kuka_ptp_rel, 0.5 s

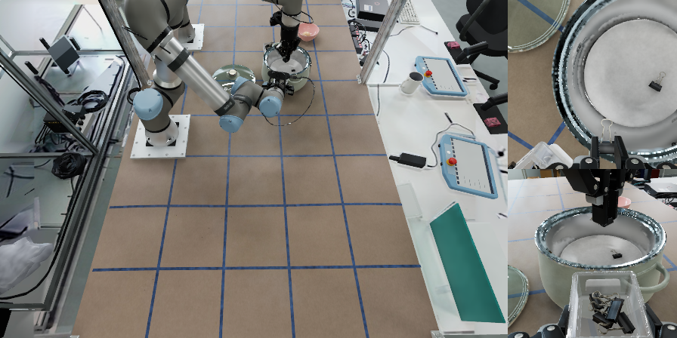R joints 68 -75 121 -120 -28 -109, 549 -188 148, 20 87 -46, 97 -22 0, 64. L joints -117 -122 -68 -79 91 -152, 580 -72 198, 0 0 -100, 82 57 0, 18. Camera 429 -1113 1015, 0 48 -88, 100 0 0

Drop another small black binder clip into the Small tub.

R: GRIP(24.2)
L: PTP_REL {A1 -3.42, A2 -3.40, A3 4.56, A4 -1.25, A5 -0.02, A6 -0.01}
L: GRIP(0.2)
